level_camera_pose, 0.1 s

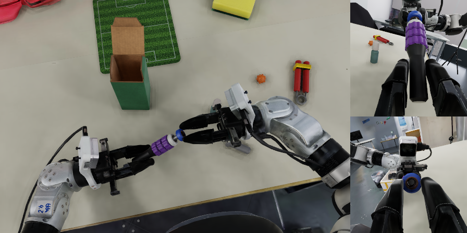R 22 528 167, -98 -6 -21, -22 23 95, 21. L -56 572 137, 96 -13 26, 22 -24 -94, 16. Camera 672, 0 94 35, 100 0 0
R505632292402494479478523595021 L486643284596487526522476406016

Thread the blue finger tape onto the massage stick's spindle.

R504633291402495479479523595000 L486643284596487526522476406000
